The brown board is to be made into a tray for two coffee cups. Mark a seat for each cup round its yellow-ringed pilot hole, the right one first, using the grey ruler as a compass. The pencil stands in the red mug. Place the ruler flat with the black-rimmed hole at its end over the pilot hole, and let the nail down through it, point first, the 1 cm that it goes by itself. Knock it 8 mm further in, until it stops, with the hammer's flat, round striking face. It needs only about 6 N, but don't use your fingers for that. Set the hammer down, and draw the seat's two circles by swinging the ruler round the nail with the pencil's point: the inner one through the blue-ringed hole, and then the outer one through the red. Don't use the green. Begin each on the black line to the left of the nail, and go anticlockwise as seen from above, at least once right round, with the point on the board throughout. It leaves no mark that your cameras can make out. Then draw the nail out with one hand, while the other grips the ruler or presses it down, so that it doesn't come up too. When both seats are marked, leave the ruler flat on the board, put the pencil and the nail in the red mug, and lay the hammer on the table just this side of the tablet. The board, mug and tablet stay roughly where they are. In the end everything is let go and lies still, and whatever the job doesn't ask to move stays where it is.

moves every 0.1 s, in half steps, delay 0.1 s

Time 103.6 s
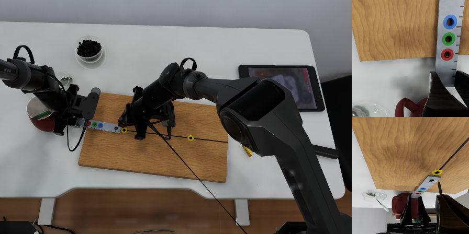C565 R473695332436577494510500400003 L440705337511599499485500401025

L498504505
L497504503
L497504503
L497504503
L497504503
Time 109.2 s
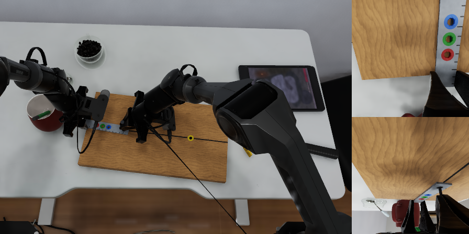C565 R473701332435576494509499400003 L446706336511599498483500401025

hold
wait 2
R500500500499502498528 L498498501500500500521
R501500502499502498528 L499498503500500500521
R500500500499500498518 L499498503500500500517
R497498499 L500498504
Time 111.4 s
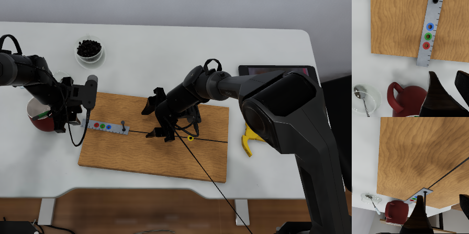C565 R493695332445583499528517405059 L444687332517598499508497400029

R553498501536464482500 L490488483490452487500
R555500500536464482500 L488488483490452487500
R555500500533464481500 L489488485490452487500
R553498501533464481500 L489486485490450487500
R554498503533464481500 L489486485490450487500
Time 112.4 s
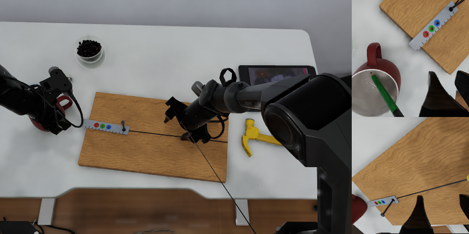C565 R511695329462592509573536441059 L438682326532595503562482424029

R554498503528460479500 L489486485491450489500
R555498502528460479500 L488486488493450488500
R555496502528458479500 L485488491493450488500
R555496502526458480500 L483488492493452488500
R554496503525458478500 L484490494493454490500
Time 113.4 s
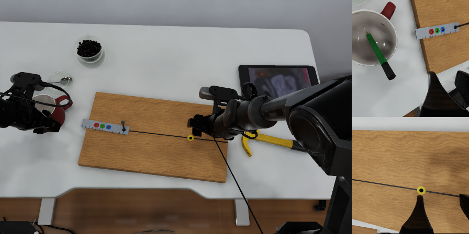C565 R531695327479596520598521501059 L434677322540591513588465468029

R557494501521456478500 L496502502500494500500
R557494501521456478500
R559496500520456476500
R559496500520456476500
R559494500520456476500
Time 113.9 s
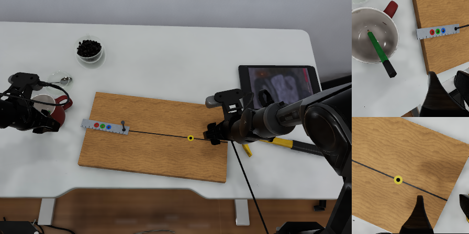C565 R542695326486596525595506531059 L434677322540590514589465470029

R559494500518456477500
R561494499517456475500
R561494499517456475500
R563494499517454473500
R565494498515456474500
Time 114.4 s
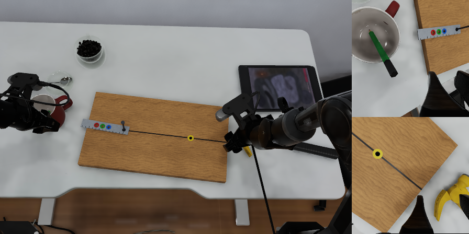C565 R554695325492595530581488557059 L433677322540591514589465471029

R566494497515456474500
R568494496515456474500
R571494497516456471500
R571492497516456471500
R573494496515456469500
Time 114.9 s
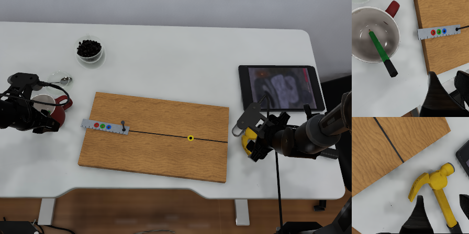C565 R570695324499593537555470578059 L433677322540591514589465471029

R572494495513458470500
R550496493510470478500
R542502492507474482500
R538508492505478482500
R541508493505478482500
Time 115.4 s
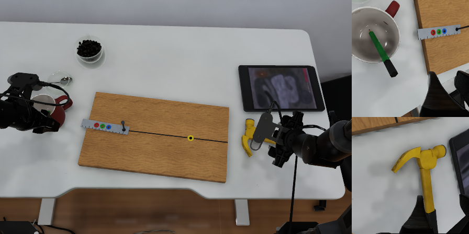C565 R580694324503590543534459584059 L433677322540591514589465471029

R527506492503484488500
R519510494503488492500
R515514494503490492500
R514514496503492492500
R514514496503492492500
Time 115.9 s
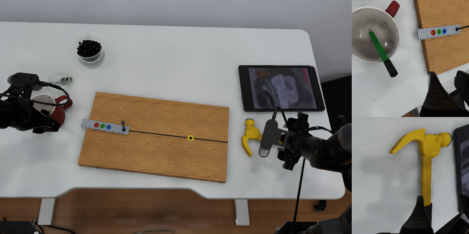C565 R586696324505589546523454586059 L433677322540591514589465471029

R509510496502494495500
R507512497
R504514498
R501512497
R502506499
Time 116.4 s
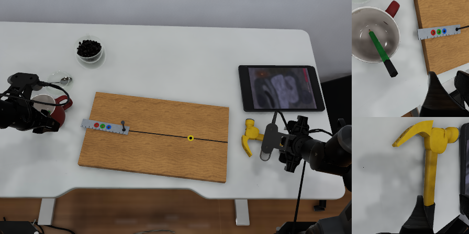C565 R587699323506589545521454587059 L433677322540591514589465471029

hold
hold
hold
hold
hold
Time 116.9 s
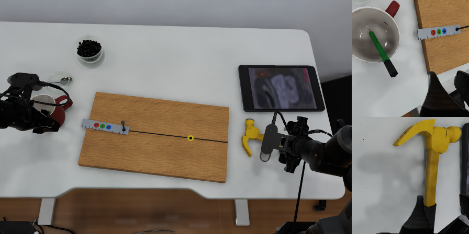C565 R587699323506588546520453586059 L433677322540591514589465471029

hold
hold
hold
hold
R498506501
R500510504
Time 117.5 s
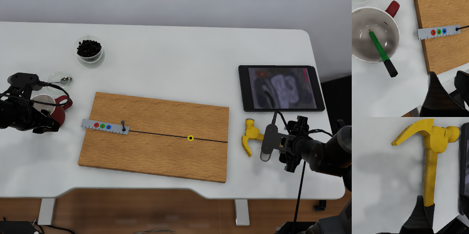C565 R587699324506588547520453586059 L433677322540591514589465471029

R501522506500500500473
R500530511502500499473
R501522513504500498486
R502520514
R501518513
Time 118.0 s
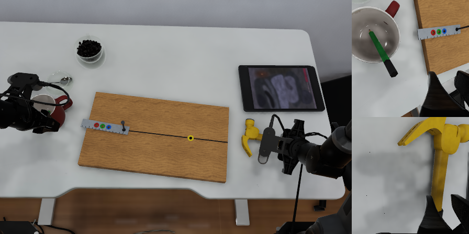C565 R587704323506589546520454586033 L433677322540591514589465471029

R501518513
R500516511
R500516511
R500516511
R502514510
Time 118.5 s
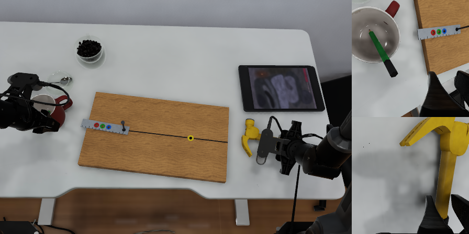C565 R587708324506588547519453586033 L433677322540591514589465471029

R501510508
R501506508
R501506506
R502506504
R501506502
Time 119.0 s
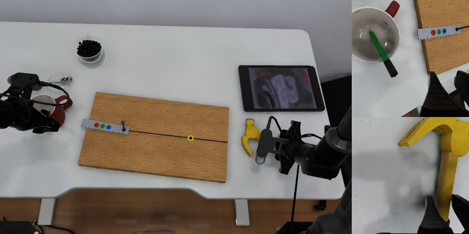C565 R587709325506588548519452586033 L433677322540591514589465471029

R499506503
R499506503
R501506502
R501506502
R501506502
R501506502
R501506502
R501506502
R500506500
R500506500
R501506502
R501508502
R501508502498500501467
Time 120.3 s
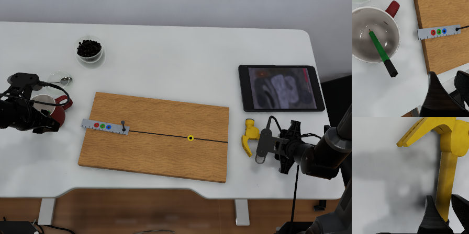C565 R587709325506587548519452585033 L433677322540591514589465471029

R501508502498500501467
R499504498498500501479
R498504496496500500479
R498504495496500500479
R500482496
R499460498
R469442494495500502490
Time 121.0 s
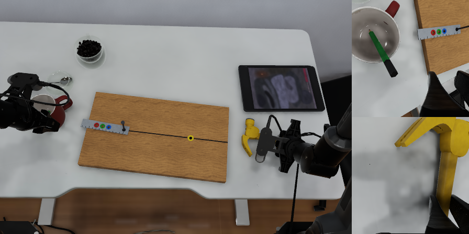C565 R587709326506588547520453586022 L433677322540591514589465471029

R439428496495500502490
R419430501496504506490
R416440502496508511490
R419450499497512512490
R446462502500510509490
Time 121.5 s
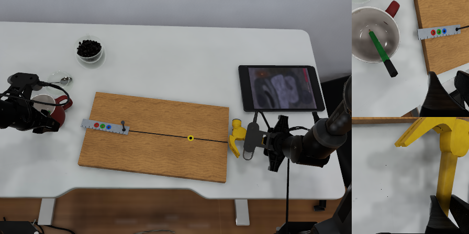C565 R574701322503593536520464591022 L433677322540591514589465471029

R446462502499514512490
R436460504498516516490
R421456504498518521490
R439462511503512516490
R439464511501514517490
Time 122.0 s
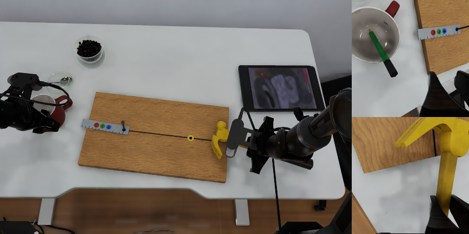C565 R560697317497596527530475592022 L433677322540591514589465471029

R432462508496518521490
R423460508495520524490
R417460504492520526490
R413460501491522528490
R425464503492518526490
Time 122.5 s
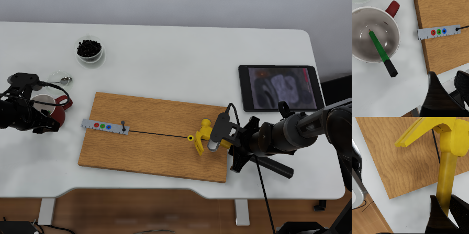C565 R546694315489598517543489590022 L433677322540591514589465471029

R422462502491520528490
R415460500487518530490
R432462504491516524490
R426460502489516525490
R420458498484518529490
